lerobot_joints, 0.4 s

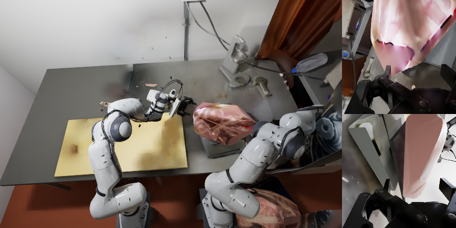R joints -37 50 -35 -83 61 59 -66, 410 -606 180, 25 91 -33, 9 32 94, 87. L joints 15 48 -45 -99 -50 135 0, 585 -166 161, -15 -90 -42, -43 44 -79, 88. Camera -90 0 1253, 51 0 -86, -5 -100 -3
{"right_j1.pos": -36.7, "right_j2.pos": 49.6, "right_j3.pos": -34.7, "right_j4.pos": -83.5, "right_j5.pos": 60.6, "right_j6.pos": 59.0, "right_j7.pos": -66.1, "right_grip.pos": 99, "left_j1.pos": 15.4, "left_j2.pos": 48.3, "left_j3.pos": -44.8, "left_j4.pos": -99.2, "left_j5.pos": -50.4, "left_j6.pos": 134.5, "left_j7.pos": -0.2, "left_grip.pos": 100}

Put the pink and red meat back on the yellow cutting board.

{"right_j1.pos": -33.6, "right_j2.pos": 46.4, "right_j3.pos": -35.0, "right_j4.pos": -89.6, "right_j5.pos": 59.8, "right_j6.pos": 62.1, "right_j7.pos": -67.2, "right_grip.pos": 100, "left_j1.pos": 12.2, "left_j2.pos": 49.7, "left_j3.pos": -44.5, "left_j4.pos": -97.1, "left_j5.pos": -50.4, "left_j6.pos": 136.3, "left_j7.pos": -1.8, "left_grip.pos": 100}
